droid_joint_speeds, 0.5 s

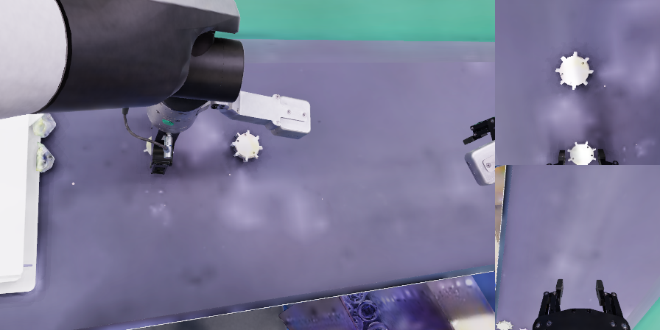R joints 120 89 -134 -118 -4 12 75, 286 -369 100, 0 0 -100, 95 30 0, 50. L joints -99 18 132 -95 -58 44 -28, 362 84 13, 1 0 -100, -99 15 -1, 49. Camera 166 185 697, 21 -30 -93, -15 -95 28

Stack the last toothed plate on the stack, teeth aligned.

[0.00, 0.00, 0.00, 0.00, 0.00, 0.00, 0.00, 0.30, 0.01, 0.03, -0.06, -0.01, 0.05, 0.05, -0.05, 0.53]
